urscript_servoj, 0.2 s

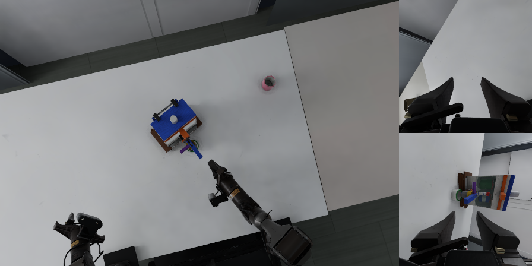R joints 38 88 -15 11 -46 -93, 306 -126 110, 82 39 -41, 38 16 91, 46. L joints 15 48 -40 -4 46 57, 229 354 216, 61 16 -77, -49 -69 -53, 60. Camera 237 -64 1499, 15 -3 -99, -22 -98 0
servoj([0.6599, 1.5391, -0.2651, 0.1864, -0.7992, -1.6150]) # right
rq_move(136) # right
servoj([0.2679, 0.8428, -0.6997, -0.0682, 0.8111, 0.9955]) # left
rq_move(103) # left

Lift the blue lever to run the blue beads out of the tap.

servoj([0.6710, 1.5859, -0.2901, 0.1677, -0.8462, -1.6139]) # right
rq_move(139) # right
servoj([0.2570, 0.8437, -0.6963, -0.0528, 0.7927, 0.9679]) # left
rq_move(102) # left
